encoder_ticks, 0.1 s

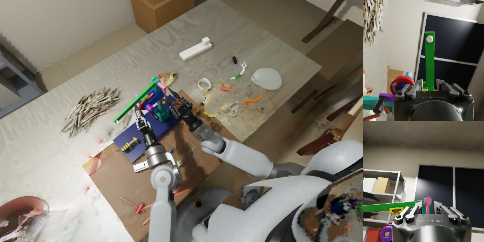R joints -71 77 2 95 -7 29 20, 538 -65 321, 85 21 48, 18 -98 10, 26. L joints 75 -72 -2 -115 -108 -26 -3, 547 69 303, 99 -16 5, -2 18 98, 31. Camera 138 129 960, 36 -24 -90, -55 -83 0
1242,2924,2065,3134,1970,2382,2280,26,2901,1227,2027,742,815,1750,2015,31

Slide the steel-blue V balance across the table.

1219,2855,2043,3163,1995,2377,2275,27,2927,1292,2016,711,798,1799,2007,31
